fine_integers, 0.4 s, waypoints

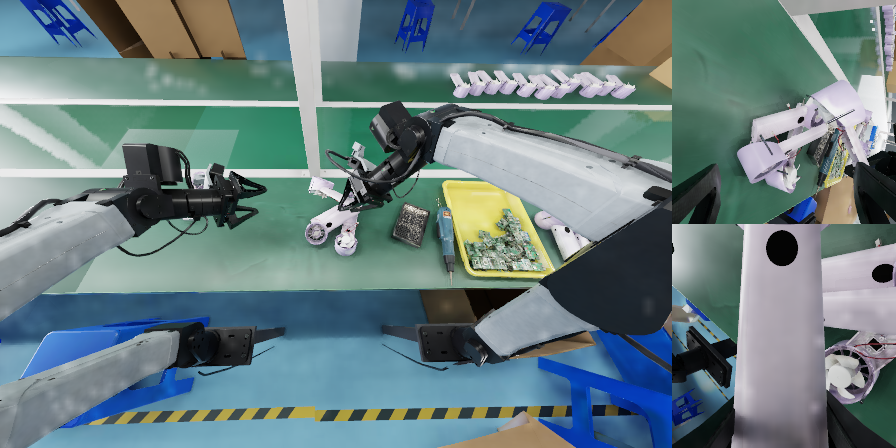R 297 -28 157, -14 63 -77, 28 -72 -64, 40. L 320 201 150, 45 -68 -58, 29 -50 81, 76. Camera 51 12 545, 46 -2 -89, -1 -100 2
29749,-2839,15733,-24091,-4100,482,4022,32015,20094,14972,21297,5984,3438,7593

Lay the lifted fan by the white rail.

29443,-856,19223,-20561,-1365,53,3580,31485,14917,18817,18711,6340,4308,7646
